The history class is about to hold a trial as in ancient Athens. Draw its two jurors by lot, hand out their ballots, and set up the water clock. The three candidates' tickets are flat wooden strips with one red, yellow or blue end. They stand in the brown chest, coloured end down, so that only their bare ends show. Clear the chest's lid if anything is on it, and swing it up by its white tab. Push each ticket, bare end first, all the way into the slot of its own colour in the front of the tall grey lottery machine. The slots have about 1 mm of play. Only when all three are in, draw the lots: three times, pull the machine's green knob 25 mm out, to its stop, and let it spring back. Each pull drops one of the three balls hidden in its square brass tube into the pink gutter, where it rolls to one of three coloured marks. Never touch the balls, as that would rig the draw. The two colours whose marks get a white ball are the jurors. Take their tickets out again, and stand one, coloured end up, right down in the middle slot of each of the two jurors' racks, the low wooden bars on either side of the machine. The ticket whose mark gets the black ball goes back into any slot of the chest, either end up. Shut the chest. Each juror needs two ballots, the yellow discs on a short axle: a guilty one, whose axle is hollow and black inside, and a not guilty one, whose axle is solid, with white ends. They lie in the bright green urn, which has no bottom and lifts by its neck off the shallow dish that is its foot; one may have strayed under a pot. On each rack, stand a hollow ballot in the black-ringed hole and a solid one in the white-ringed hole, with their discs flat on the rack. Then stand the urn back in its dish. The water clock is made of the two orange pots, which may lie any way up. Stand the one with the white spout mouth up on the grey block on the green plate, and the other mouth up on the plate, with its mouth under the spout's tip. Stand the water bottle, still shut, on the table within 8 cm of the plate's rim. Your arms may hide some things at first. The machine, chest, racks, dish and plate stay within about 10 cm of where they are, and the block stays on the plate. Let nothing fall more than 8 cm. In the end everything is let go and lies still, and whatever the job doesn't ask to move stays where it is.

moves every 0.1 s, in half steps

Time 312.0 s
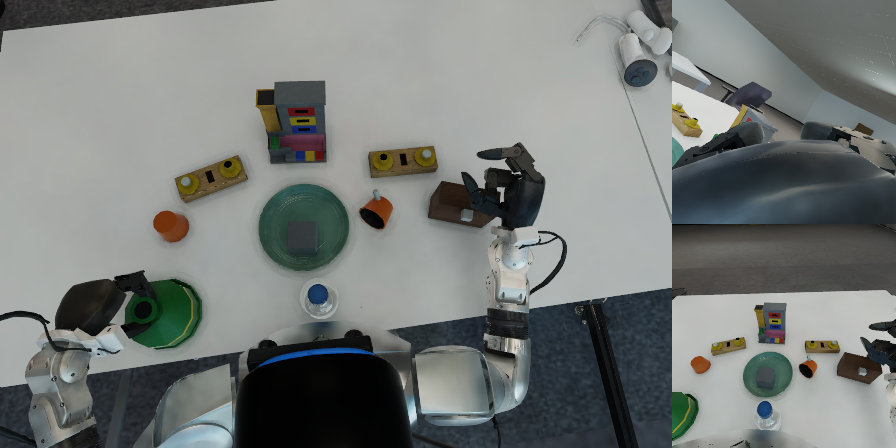C573 R553630315416474547553447566028e562651238 L423658263549587494511501599029e431629203

R501482479507534527505 L500500500499502496540
R501484477504534526505 L500498502500502500540
R499488478504536524505 L499498502500502500531
R497490478502534524505 L499498502500500500521
R495496479499534523505 L499498502502500500514
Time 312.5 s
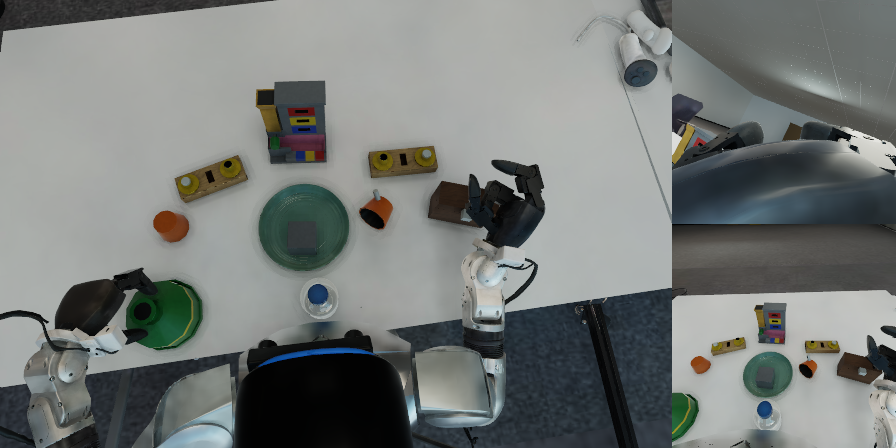C573 R555626310440455566580459545028e555655232 L423658263550586493512501599054e431629203

R495500479499534523505 L500500502502500500510
R497508478495536522506 L499500502500500500508
R496512476493536522506 L500500500500500500507
R496528476484534520505 L500500500500500500506
R496540476480530519505 L500500500500500500505
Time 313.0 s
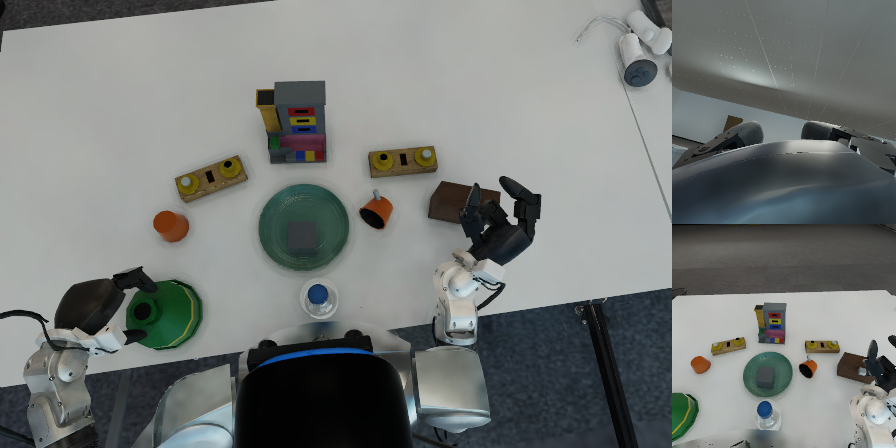C573 R557628305471450581595477520028e546658229 L423658264550586493512501599058e431629203

R497560480471526515505 L500500500500500500505
R496574483464520513505 L500500500500500500505
R493554489473510507505 L500500500500500500505
R493556489473508507505 L500500500500500500505
R495568487469512508505 L500500500500500500505
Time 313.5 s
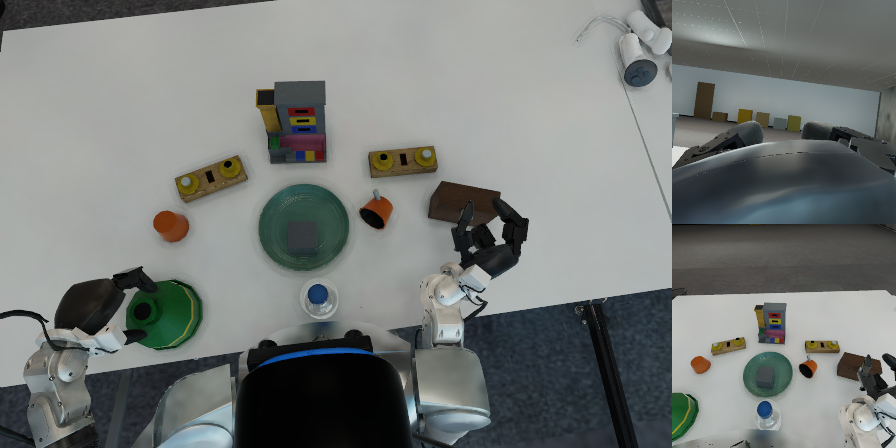C573 R558638302485464592599487511028e541658225 L423658264550586493512501599058e431629203

R493558489473508507505 L500500500500500500505
R494558491473508507505 L500500500500500500505
R493558489471508507505 L500500500500500500505
R495562487471508507505 L500500500500500500505
R492544492481504505505 L500500500500500500505
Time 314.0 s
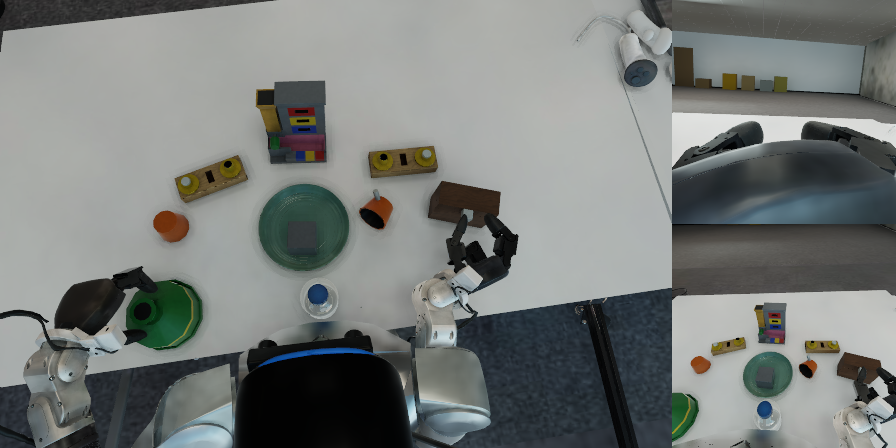C573 R560651300496483599600495503028e537658223 L423658264550586493512501599058e431629203

R492538494483504504505 L500500500500500500505
R490536494483504504505 L500500500500500500505
R490534494483502504505 L500500500500500500505
R488530495486502503505e500498494 L500500500500500500505
R488528495488500503505 L500500500500500500505
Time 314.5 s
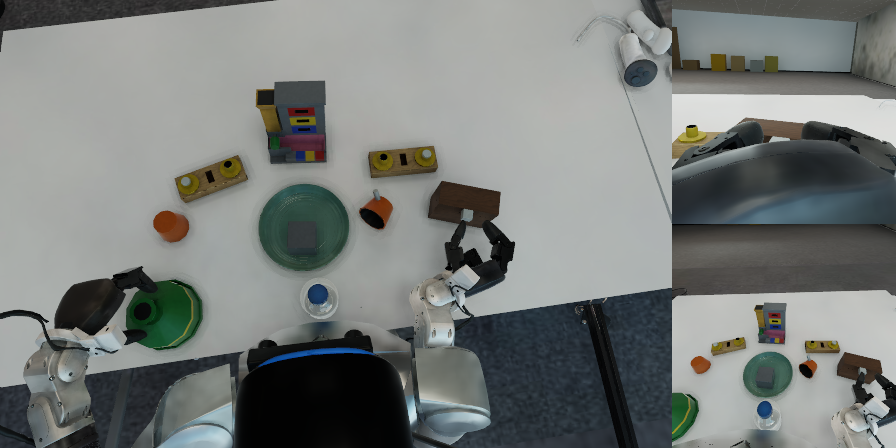C573 R561656299501493600600496499028e537658223 L423658264550586493512501599058e431629203

R488528495489500505505 L500500500500500500505
R488526495489500505505 L500500500500500500505
R490526494489502505505 L500500500500500500505
R488522495491500504505 L500500500500500500505
R487516497495498503505 L500500500500500500505
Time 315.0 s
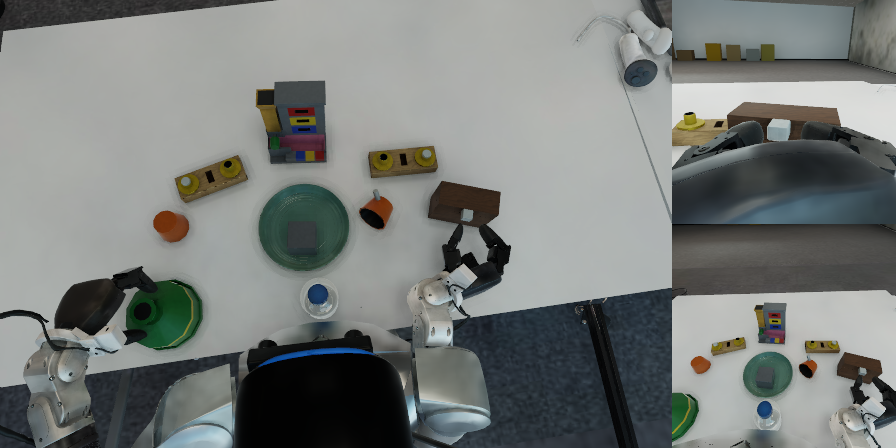C573 R561660298503497600600498497028e537658223 L423658264550586493512501599058e431629203

R487510497496498501505 L500500500500500500505
R487510497496498501505 L500500500500500500505
R487508497496498501505 L500500500500500500505
R489508497496498501505 L500500500500500500505
R491506498498498500505 L500500500500500500505
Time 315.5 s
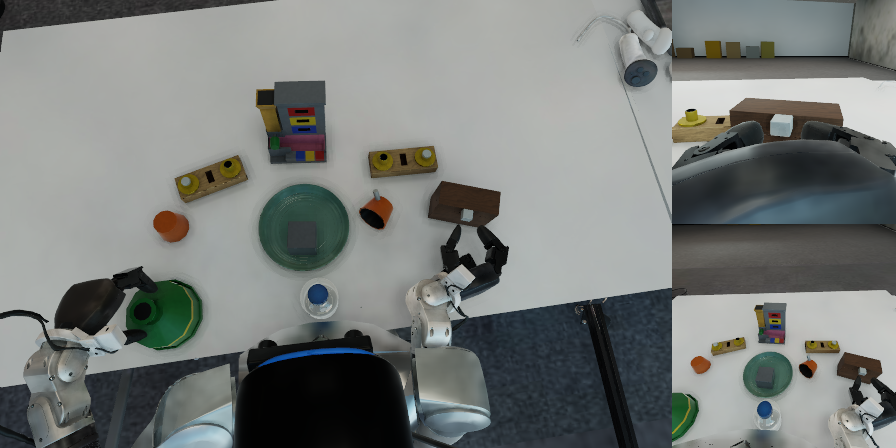C573 R560661298503499600600499497028e536657222 L423658264550586493512501599058e431629203

R494504500498498500505 L500500500500500500505
R496502501498498500505 L500500500500500500505
R498500500500498500505 L500500500500500500505
R500500500500500500505 L500500500500500500505
R500498500500500500505 L500500500500500500505
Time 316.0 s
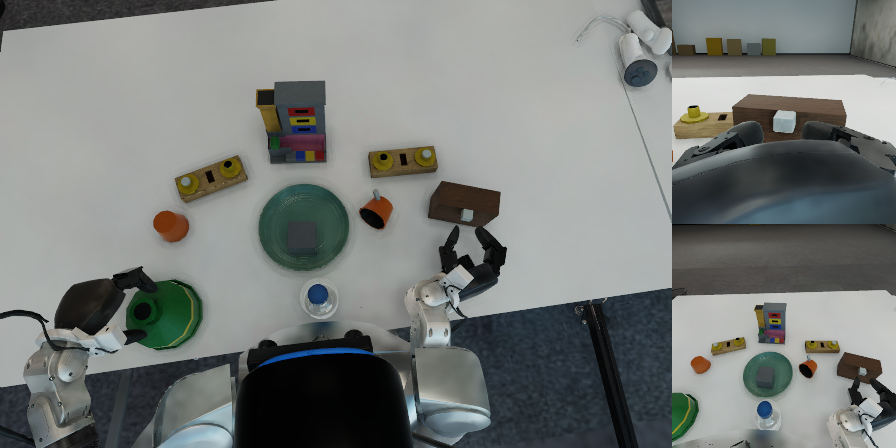C573 R560661298503500600600499497028e536658223 L423658264550586493512501599058e431629203

R500498500500500500505 L500500500500500500505
R500498500502500500505 L500500500500500500505
R501498512500500500505 L500500500500500500505
R501500522500500502505 L500500500500500500505
R500506525499500502505 L500500500500500500505
R505510519496502501505 L500500500500500500505
R504510516496502501505 L500500500500500500505
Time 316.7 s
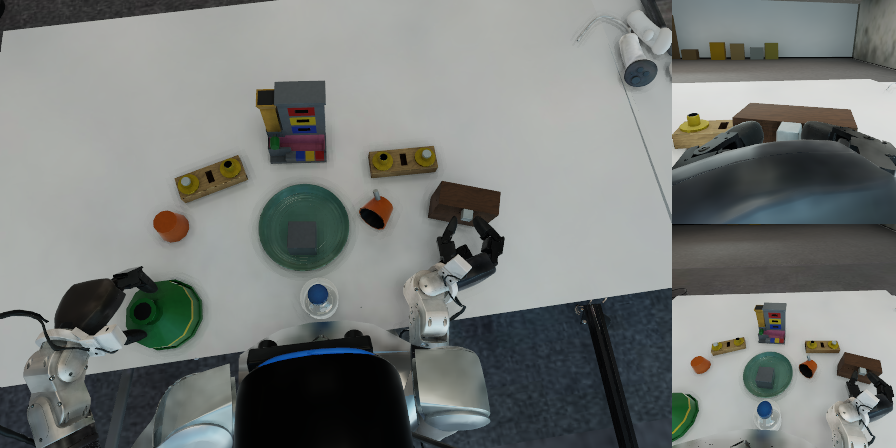C573 R559661302501498600600499499029e536659227 L423658264550586493512501599058e431629203

R504508509496502501505 L500500500500500500505
R504506509496502501505 L500500500500500500505
R503506512496502501505 L500500500500500500505
R504506516497502503505 L500500500500500500505
R505506511497502503505 L500500500500500500505
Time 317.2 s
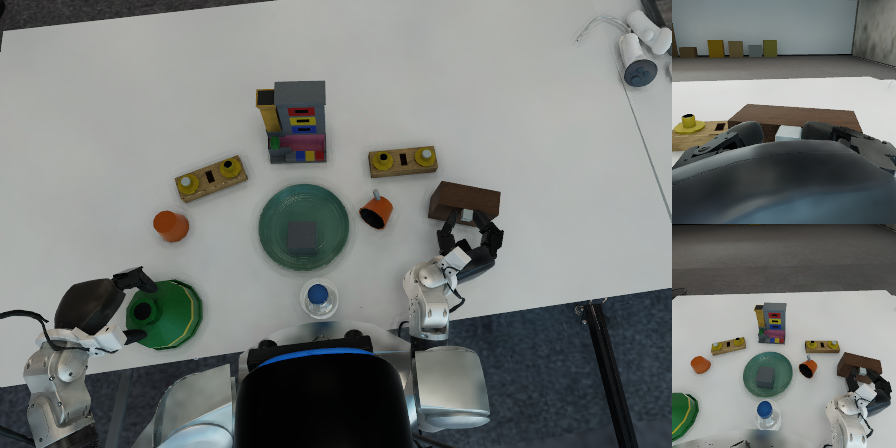C573 R559661305502499600600500498029e536660230 L423658264550586493512501599058e431629203

R504506507498500500505 L500500500500500500505
R502508501498500500505 L500500500500500500505
R500506502498500500469e492500502 L500500500500500500505
R500504502498500500469 L500500500500500500505
R500502502498500500480 L500500500500500500505
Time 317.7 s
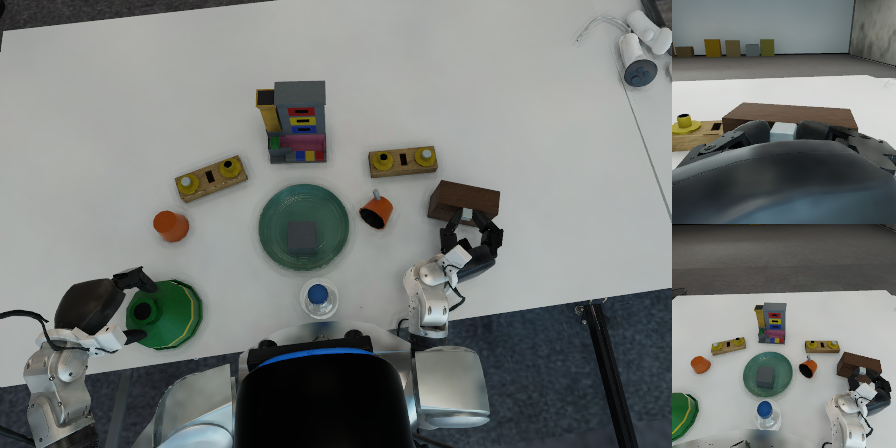C573 R560661305503500600600500497018e536660231 L423658264550586493512501599058e431629203

R499502502498498500485 L500500500500500500505
R498502500500500500485 L500500500500500500505
R498502500500500500485 L500500500500500500505
L500500500500500500505
L500500500500500500505
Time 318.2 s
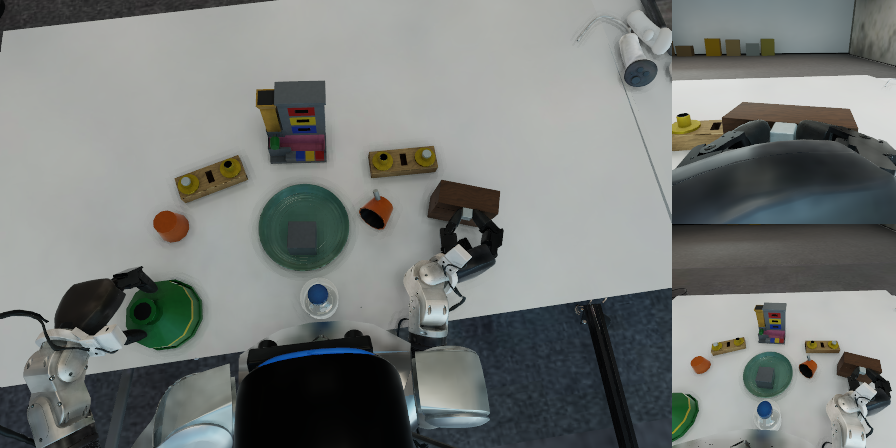C573 R560661306503500600600500497018e536660231 L423658264550586493512501599058e431629203

L500500500500500500505
L500500500500500500505
R504496501492484502490 L500500500500500500505
R511490501486470501490 L500500500500500500505
R513486501482460502490 L500500500500500500505
R515484501484460504490 L500500500500500500505
R516482500484462502490 L500500500500500500505
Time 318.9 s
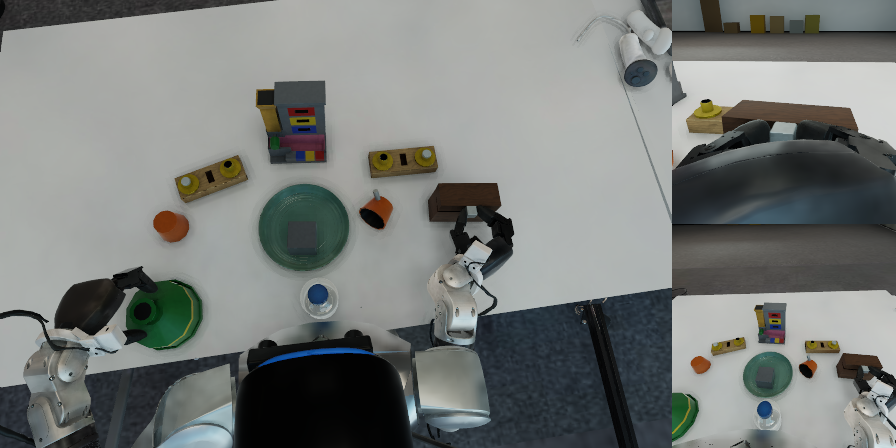C573 R562660306479512597598501521018e546658230 L423658264550586493512501599058e431629203

R516482500484462502490 L500500500500500500505
R515482502485462499490 L500500500500500500505
R516482504485462498490 L500500500500500500505
R516484506486462495490 L500500500500500500505
R520484505486462495490 L500500500500500500505
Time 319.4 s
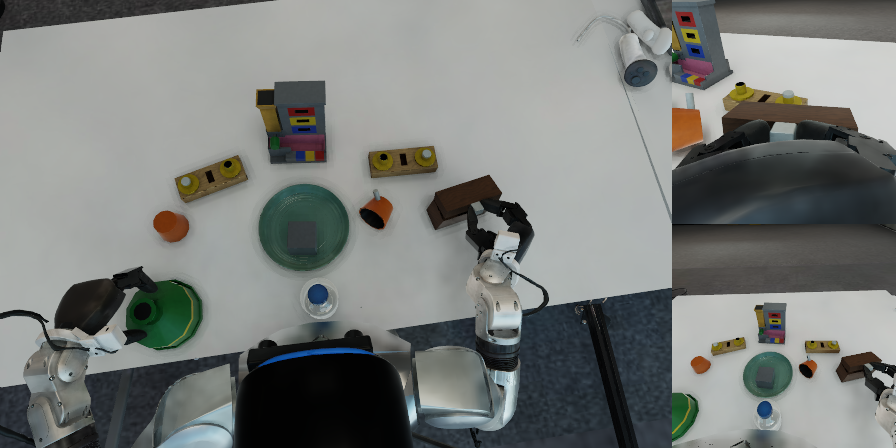C573 R564658307450526583586504551018e560651231 L423658264550586493512501599058e431629203

R520484507486464495490 L500500500500500500505
R520484507486464493490 L500500500500500500505
R517484510488464493490 L500500500500500500505
R517484510490464492490 L500500500500500500505
R515484511491462490490 L500500500500500500505
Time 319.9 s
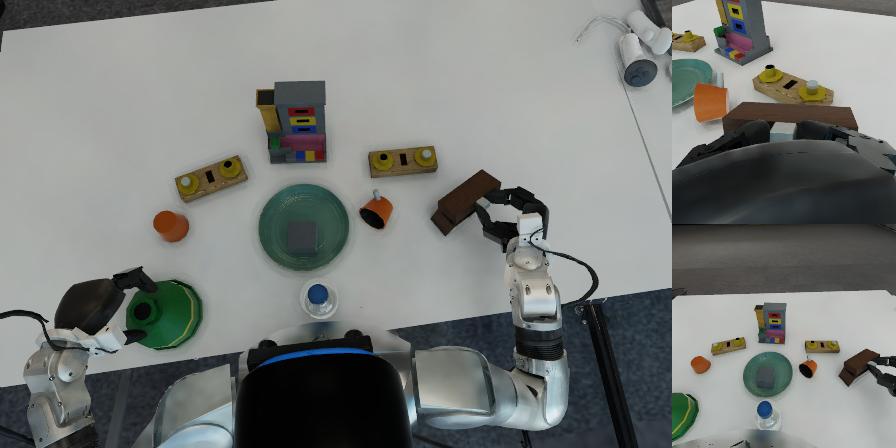C573 R566657309429538560567509574018e571640234 L423658264550586493512501599058e431629203

R515482511491462488490 L500500500500500500505
R513482511492462485490 L500500500500500500505
R514482513492462485490 L500500500500500500505
R512482514494462485490 L500500500500500500505
R512482514496462484490 L500500500500500500505
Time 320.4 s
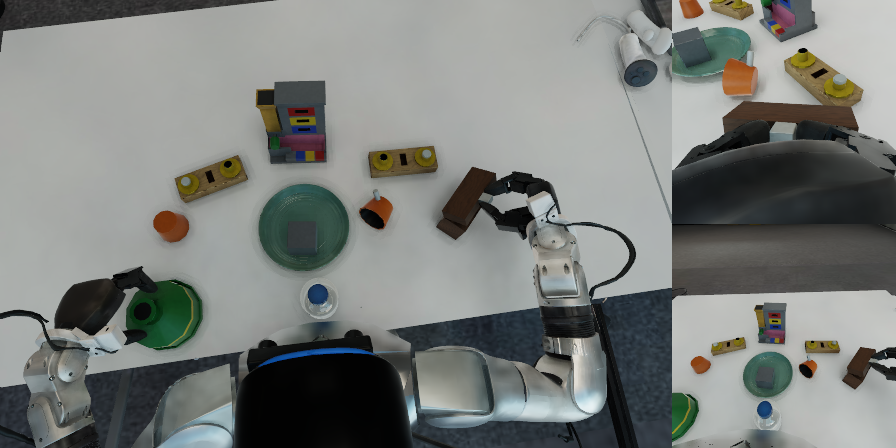C573 R567655310419548535545511589018e577631239 L423658264550586493512501599058e431629203

R509482512496462484490 L500500500500500500505
R509482512498460482490 L500500500500500500505
R509482510498460482490 L500500500500500500505
R509480510500460482490 L500500500500500500505
R509480510500462482490 L500500500500500500505
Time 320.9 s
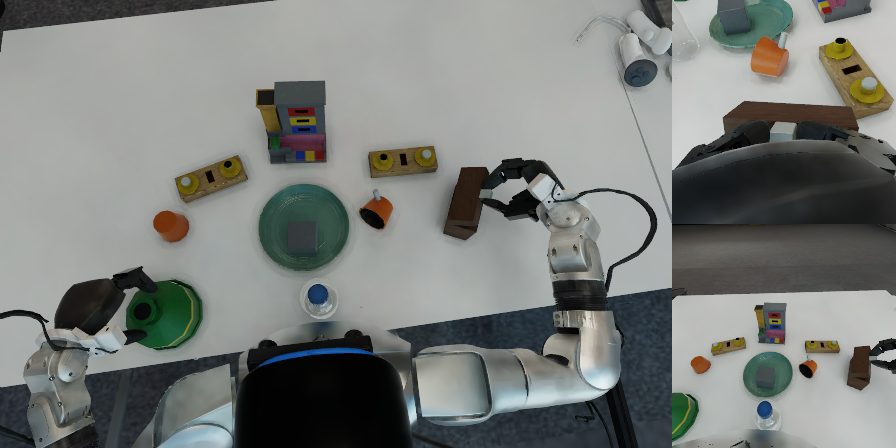C573 R567654312419559503514514598018e578625247 L423658264550586493512501599058e431629203

R508480508501462481490 L500500500500500500505
R506480509503460481490 L500500500500500500505
R508480506505460478490 L500500500500500500505
R508480506507460478490 L500500500500500500505
R506482507507462480490 L500500500500500500505
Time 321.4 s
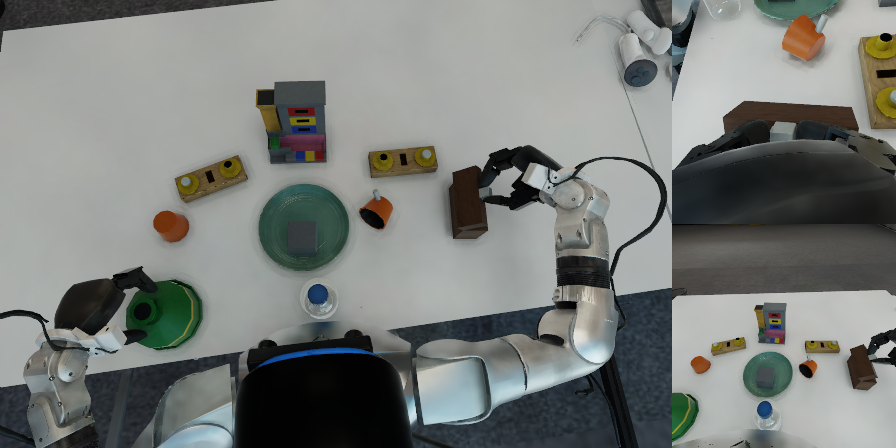C573 R566653313431569478484516597018e577623253 L423658264550586493512501599058e431629203

R500480506508472473490 L500500500500500500505
R495478503510484467490 L500500500500500500505
R488478501511494460490 L500500500500500500505
R484478502512500456490 L500500500500500500505
R482480502512502456490 L500500500500500500505
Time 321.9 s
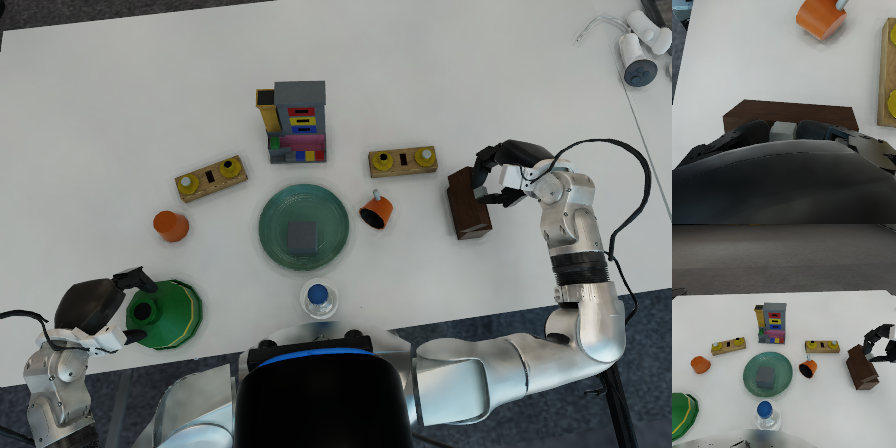C573 R563652312455585473478518596018e577620254 L423658264550586493512501599058e431629203

R482482502512502456490 L500500500500500500505
R484484504512502458490 L500500500500500500505
R486486503511502462490 L500500500500500500505
R491486504511500468490 L500500500500500500505
R491488504509500471490 L500500500500500500505
